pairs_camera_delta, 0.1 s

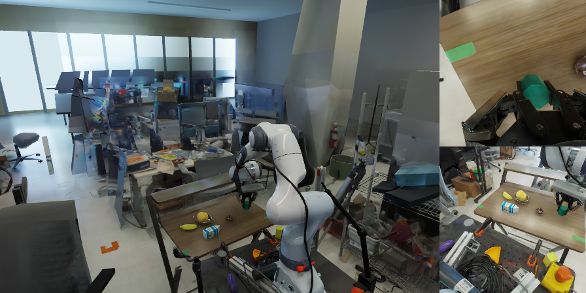R 167 371 1668, 0 95 31, -97 9 -25, 38. Camera 920, 0 -95 -31

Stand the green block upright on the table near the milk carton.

position x=-29 y=-21 z=-28 rotation rx=+0.0 ry=-1.9 rz=-0.6 grip=-38
